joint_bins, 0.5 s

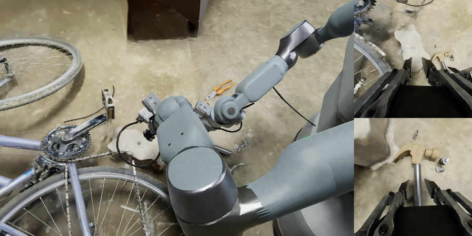R joints -33 74 -47 71 87 -16 54, 448 -7 31, 42 2 -91, 4 -100 0, 43. L joints -15 -48 85 -91 -112 21 -32, 552 152 214, 42 -14 -89, -31 -95 0, 25. Camera 247 559 1052, 24 -51 -83, -90 -43 0

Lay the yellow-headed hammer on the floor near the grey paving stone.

127 85 111 188 104 120 116 111 128 128 128 128 128 128 128 64
